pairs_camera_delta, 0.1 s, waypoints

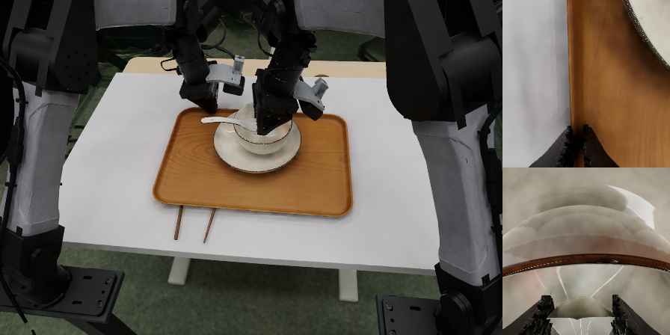R 21 -86 697, -29 64 71, 12 76 -64, 39. L -91 -136 807, 23 61 76, -11 79 -60, 9. Camera 560, -6 -63 -78

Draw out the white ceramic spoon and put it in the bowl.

R: position x=+3 y=+2 z=+4 rotation rx=-0.1 ry=-0.3 rz=+0.2 grip=-39 | L: position x=+0 y=+0 z=+0 rotation rx=-0.7 ry=-0.3 rz=+0.4 grip=-9
